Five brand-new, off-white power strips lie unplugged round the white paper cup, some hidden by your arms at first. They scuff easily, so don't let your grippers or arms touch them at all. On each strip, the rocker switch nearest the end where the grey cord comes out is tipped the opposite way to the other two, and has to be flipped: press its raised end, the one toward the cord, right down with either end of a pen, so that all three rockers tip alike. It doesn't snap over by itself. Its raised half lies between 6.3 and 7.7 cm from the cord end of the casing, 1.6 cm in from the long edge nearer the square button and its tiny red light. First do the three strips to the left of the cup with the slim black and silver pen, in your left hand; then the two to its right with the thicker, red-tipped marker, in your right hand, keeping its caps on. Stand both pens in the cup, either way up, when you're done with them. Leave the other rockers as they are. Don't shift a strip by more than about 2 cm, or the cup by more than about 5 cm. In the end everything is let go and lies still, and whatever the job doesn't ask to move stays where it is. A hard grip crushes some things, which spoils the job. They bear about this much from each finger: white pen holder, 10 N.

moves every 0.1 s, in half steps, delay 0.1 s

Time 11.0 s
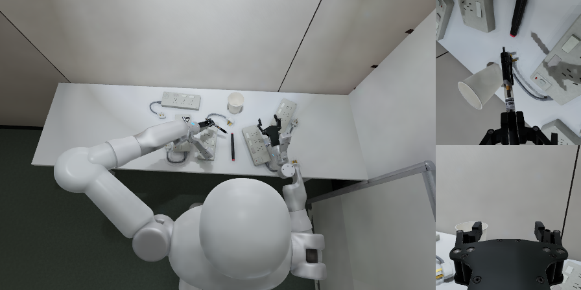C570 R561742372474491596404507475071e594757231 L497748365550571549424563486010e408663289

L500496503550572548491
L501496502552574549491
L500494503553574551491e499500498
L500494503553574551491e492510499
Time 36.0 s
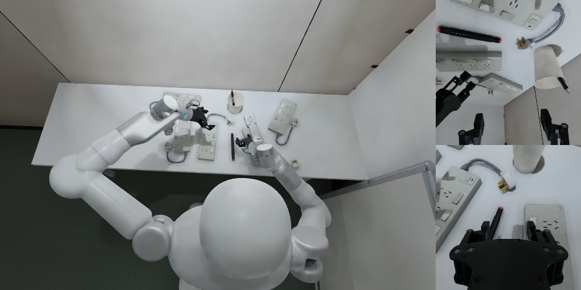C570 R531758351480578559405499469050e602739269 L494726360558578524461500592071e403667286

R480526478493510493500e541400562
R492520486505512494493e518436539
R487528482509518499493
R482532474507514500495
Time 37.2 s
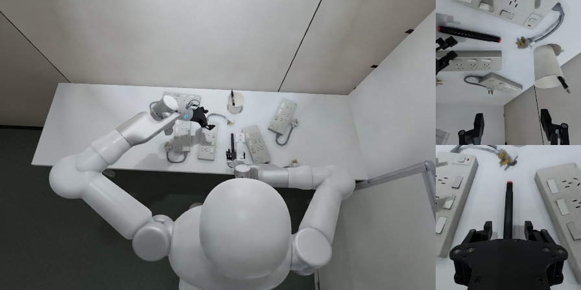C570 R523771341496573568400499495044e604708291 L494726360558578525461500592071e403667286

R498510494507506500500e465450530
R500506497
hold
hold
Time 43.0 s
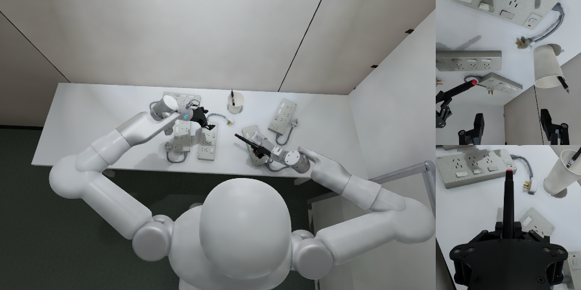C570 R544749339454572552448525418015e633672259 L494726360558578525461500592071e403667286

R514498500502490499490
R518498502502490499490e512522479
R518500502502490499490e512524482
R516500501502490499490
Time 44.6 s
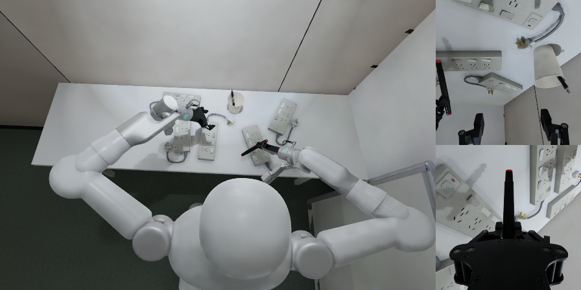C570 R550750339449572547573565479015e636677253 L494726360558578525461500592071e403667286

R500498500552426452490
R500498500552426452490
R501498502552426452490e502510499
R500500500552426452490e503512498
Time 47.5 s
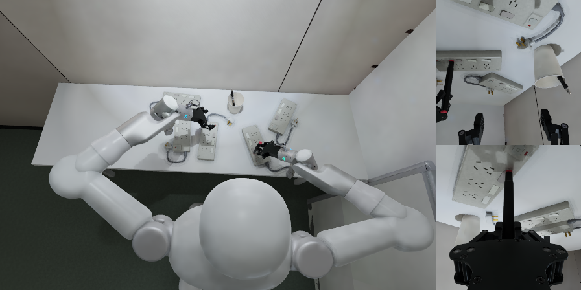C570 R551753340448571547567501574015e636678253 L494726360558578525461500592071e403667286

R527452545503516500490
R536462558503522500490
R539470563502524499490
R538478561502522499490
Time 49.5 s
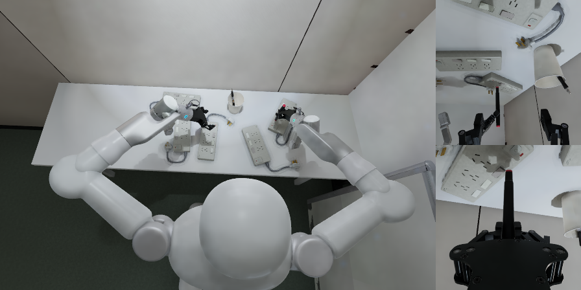C570 R581747385484572567597500524015e626677272 L494726360558578525461500592071e403667286

R508502514500504500490
R508502514
R506502513
R504500509
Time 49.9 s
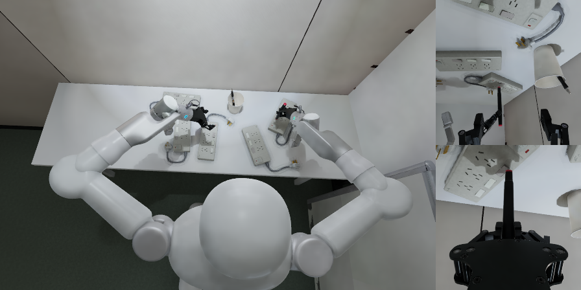C570 R583748387485572567598500522015e625677274 L494726360558578525461500592071e403667286

R502500503
hold
hold
R498504501
R498510501
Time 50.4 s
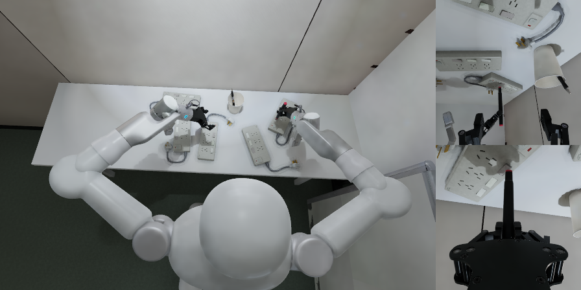C570 R583749388485572568598500522015e625677274 L494726360558578525461500592071e403667286

R498514501
R500516500
R500512500
R502512499
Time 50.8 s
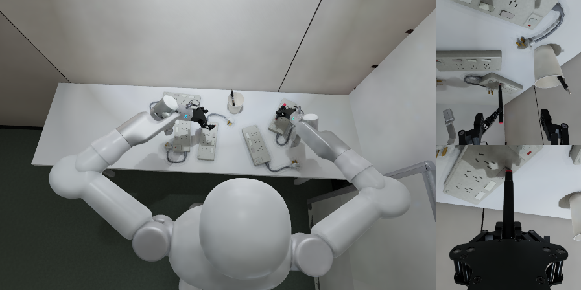C570 R583751388485572568598500522015e625678275 L494726360558578525461500592071e403667286

R502512499
R502512499
R502512496
R503512493
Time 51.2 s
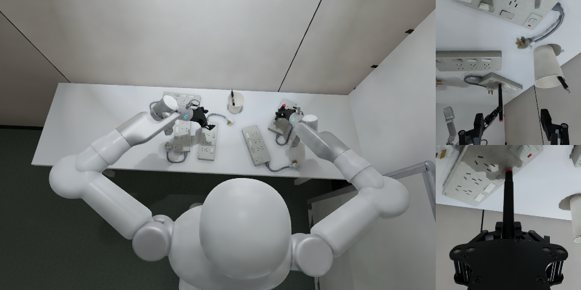C570 R583752388485572568598500522015e625679275 L494726360558578525461500592071e403667286

R501514492
R503516490
R503516490
R505520489
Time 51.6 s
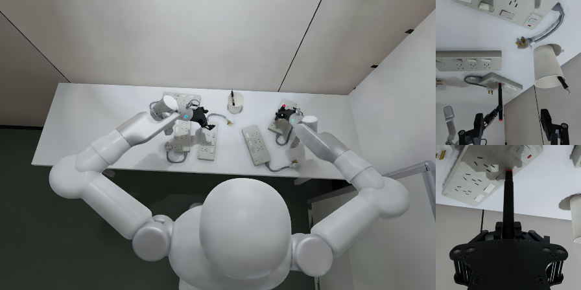C570 R583753388485571569598500522015e625679275 L494726360558578525461500592071e403667286

R504522488
R500500500500500500490
hold
hold
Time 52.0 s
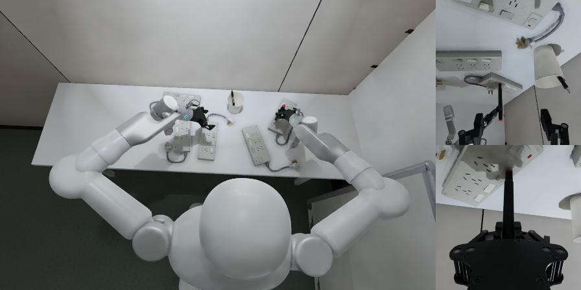C570 R583753388484571569598500522015e625679274 L494726360558578525461500592071e403667286

hold
hold
R496478501
R492454503
R470424516500496503490
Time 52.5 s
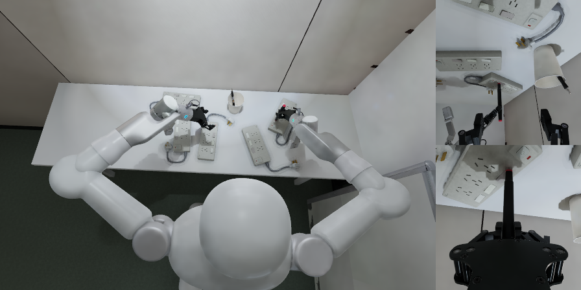C570 R583751387485572568598500522015e625678275 L494726360558578525461500592071e403667286

R448410524501492504490
R429416535501492504490
R422430538496492505490
R423448537495492503490
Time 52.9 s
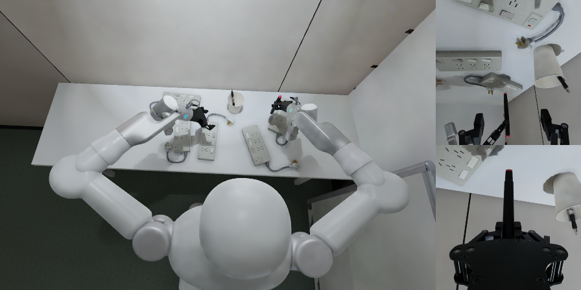C570 R572737392480573565596503526015e620673279 L494726360558578525461500592071e403667286

R434458534498492504490
R442470529500494503490e461500532
R440474530500494503490
R435480529497494502490
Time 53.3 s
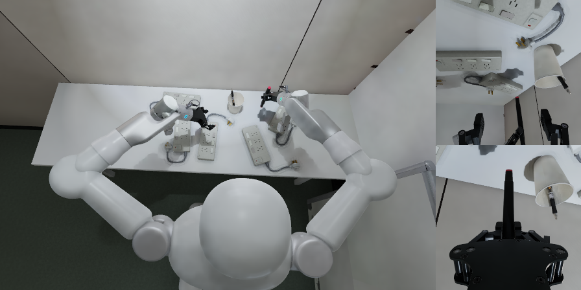C570 R560731397475574562595506531015e612671286 L494726360558578525461500592071e403667286

R436482528497494502490
R436484528498494504490
R436490528497496502490
R440490525497496502490
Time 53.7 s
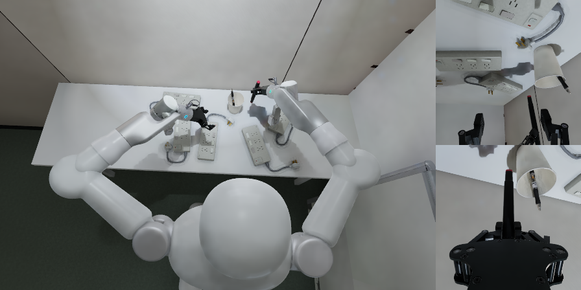C570 R546728403471576559593508535015e600671293 L494726360558578525461500592071e403667286

R461492518
R474496516
R471500515
R466500511
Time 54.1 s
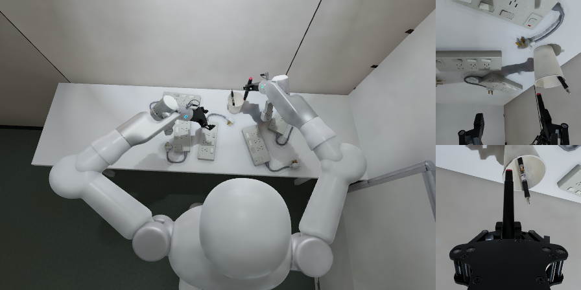C570 R538727406470576557593509536015e592671297 L494726360558578525461500592071e403667286

R474498508498498501490
R481498508
R484498509
R486500508
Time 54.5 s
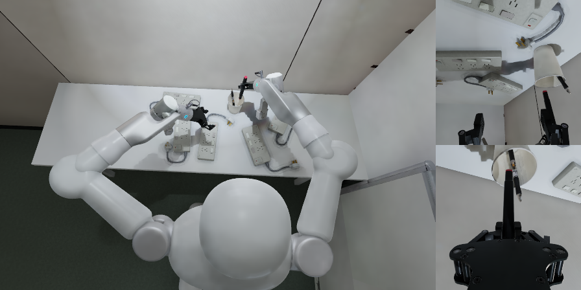C570 R533727408469577556592510537015e586672299 L494726360558578525461500592071e403667286

R486498508
R486498508
R487498506
R492500503
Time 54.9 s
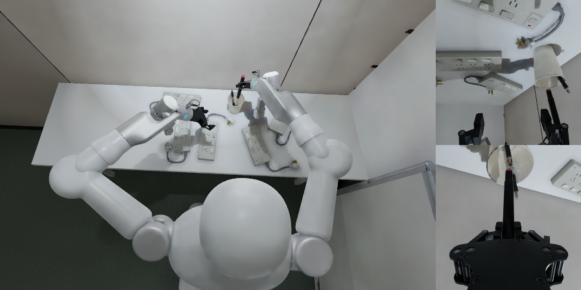C570 R530727409469577556592510537015e583673300 L494726360558578525461500592071e403667286

hold
hold
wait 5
R503524500
R504550502
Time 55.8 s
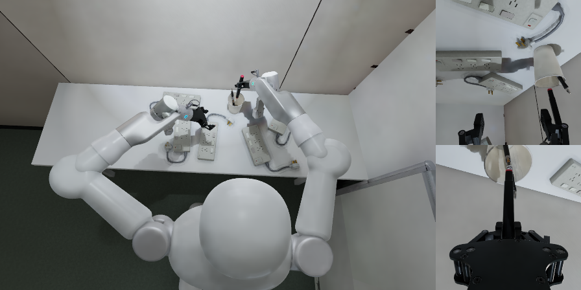C570 R529728409469576556592510537015e582674300 L494726360558578525461500592071e403667286

R503572498
R500576497
R502564499
R502556499
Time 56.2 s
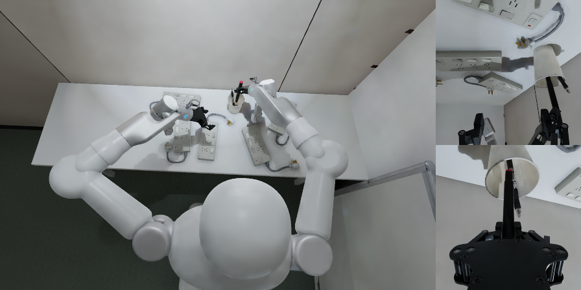C570 R530740410469576557592510537015e583679301 L494726360558578525461500592071e403667286

R500546500
R500544497
R499534498
R499520498
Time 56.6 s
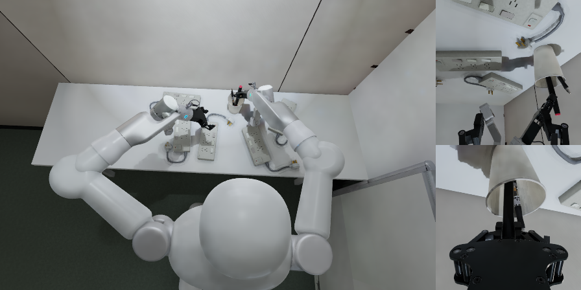C570 R530749410469577556592510537015e583683302 L494726360558578525461500592071e403667286

R499516498
R500516500
R500520500
R500516500
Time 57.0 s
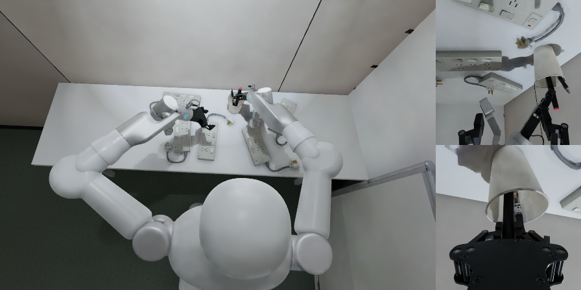C570 R530753409469577556592510537015e583685302 L494726360558578525461500592071e403667286

R500516500
R500514500
R499514498
R499508498500498500514
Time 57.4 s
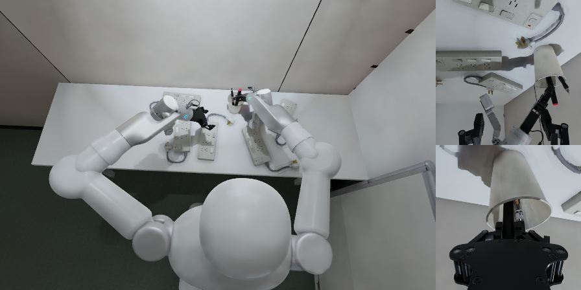C570 R530755410469577556592510537015e582686302 L494726360558578525461500592071e403667286

R500504500500498500513
R500500500500500500511
hold
hold
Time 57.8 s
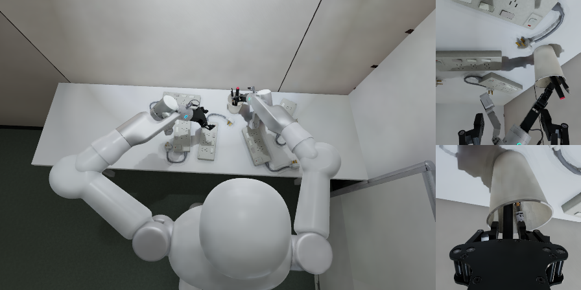C570 R530756409469577556592510537026e582687302 L494726360558578525461500592071e403667286

hold
hold
hold
hold
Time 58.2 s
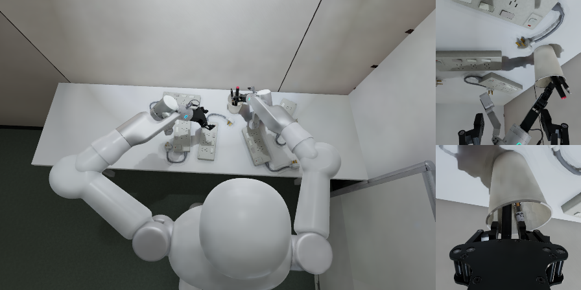C570 R530756409469577556592510537026e583686302 L494726360558578525461500592071e403667286

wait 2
R508482487
R516464474
R531440461
R536430450
R545426449501498502523
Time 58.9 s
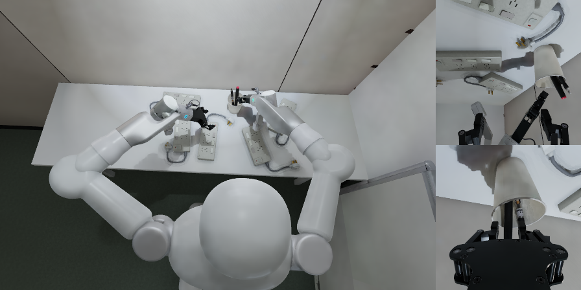C570 R533750404469577556592510537026e590682299 L494726360558578525461500592071e403667286

R548428450501498502523
R558434454500500500538
R562438456500500500526
R539462475500500500516
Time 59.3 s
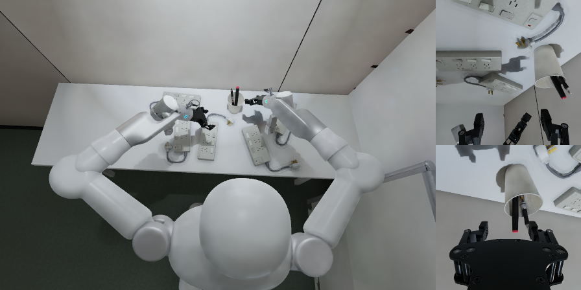C570 R545735393469577556592511537061e606673291 L494726360558578525461500592071e403667286

R511484492
R498498497
hold
hold
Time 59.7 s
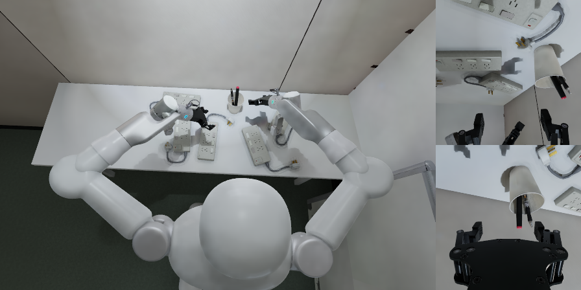C570 R548732391469577556592511537070e610671287 L494726360558578525461500592071e403667286

hold
hold
hold
hold
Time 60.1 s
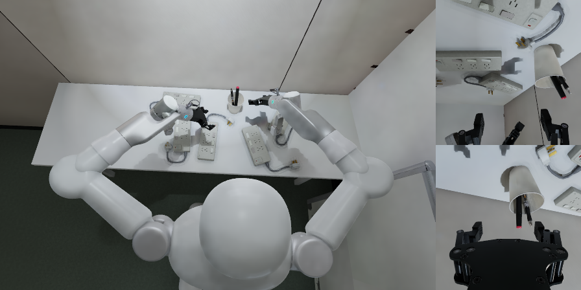C570 R548732391468577556592511537070e610671287 L494726360558578525461500592071e403667286

hold
hold
hold
hold
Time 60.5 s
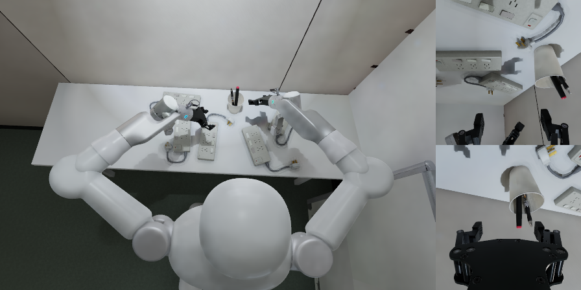C570 R548732391468577556592511537070e610671287 L494726360558578525461500592071e403667286

hold
hold
hold
hold
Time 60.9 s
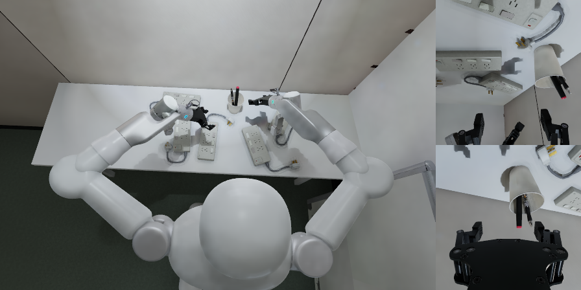C570 R548732391468577556592511537070e610671287 L494726360558578525461500592071e403667286

done
